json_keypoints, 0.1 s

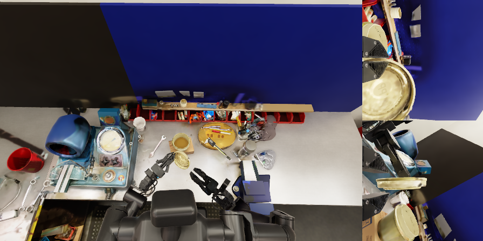R 297 -102 241, 65 76 -1, 67 -57 -47, 34. L 399 26 252, 77 -64 1, -64 -77 0, 5. Camera 61 -39 1402, 45 2 -89, 2 -100 -1
{"right": {"points": [219.3, -193.6, 242.1, 278.7, -86.6, 254.2, 314.9, -117.4, 228.6]}, "left": {"points": [307.5, 103.0, 251.7, 391.3, 16.2, 252.5, 407.3, 35.3, 252.4]}}

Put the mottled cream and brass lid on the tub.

{"right": {"points": [224.6, -191.0, 244.4, 283.7, -83.8, 257.2, 320.4, -114.8, 231.7]}, "left": {"points": [306.9, 103.4, 250.3, 392.2, 18.4, 250.7, 405.1, 33.7, 250.6]}}
